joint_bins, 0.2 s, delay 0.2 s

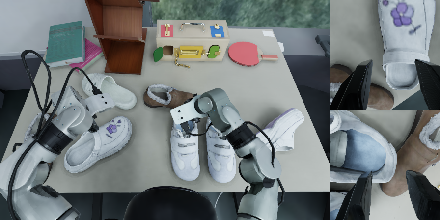R joints -84 -39 56 26 -4 7 73, 385 -52 115, 24 33 -91, 81 44 37, 38. L joints -100 72 -79 2 -10 72 -84, 306 247 153, 11 6 -99, -79 -60 -12, 44. Camera 89 6 688, 47 3 -88, 7 -100 0

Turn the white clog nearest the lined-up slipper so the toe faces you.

128 128 128 128 128 128 128 119 125 129 116 133 125 117 128 141
